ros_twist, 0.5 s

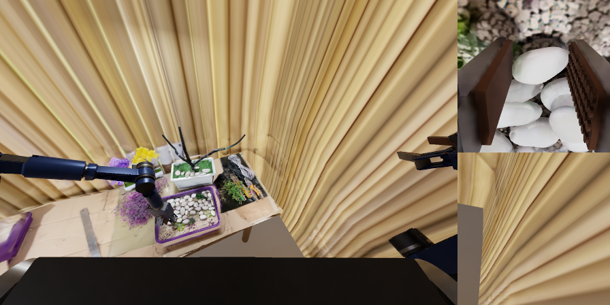R 333 -509 555, 80 0 -60, 28 -88 38, 75. L 326 289 50, 0 0 -100, 15 99 0, 29. Base. Camera 21 -2 844, 71 0 -70, 0 -100 0

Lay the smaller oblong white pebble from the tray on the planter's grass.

right_twist: {linear: {x: 0.000, y: 0.000, z: 0.000}, angular: {x: 0.00, y: 0.00, z: 0.00}}
right_gripper: {position: 0.075}
left_twist: {linear: {x: 0.132, y: 0.019, z: 0.167}, angular: {x: -0.08, y: -0.22, z: -0.21}}
left_gripper: {position: 0.021}
cmd_vel: {linear: {x: 0.000, y: 0.000}, angular: {z: 0.000}}
